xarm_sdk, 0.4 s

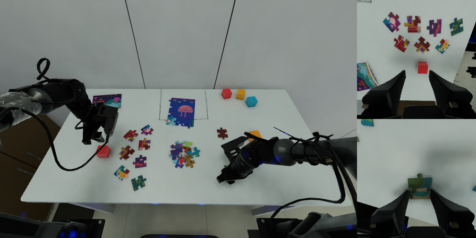R 183 -203 13, 0 0 -100, 41 -91 0, 51. L 310 288 127, -1 0 -100, -100 -2 1, 56. Camera 9 0 617, 60 1 -80, 0 -100 -1
right.set_servo_cartesian([183.4, -203.3, 13.2, 179.9, 0.0, 24.1])
right.set_gripper_position(432)
left.set_servo_cartesian([310.4, 287.6, 127.2, 179.3, -0.1, -88.9])
left.set_gripper_position(480)

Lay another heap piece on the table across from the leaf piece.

right.set_servo_cartesian([185.5, -202.1, 12.7, 180.1, 0.0, 23.8])
right.set_gripper_position(406)
left.set_servo_cartesian([310.3, 287.5, 127.0, 179.3, -0.1, -88.9])
left.set_gripper_position(476)
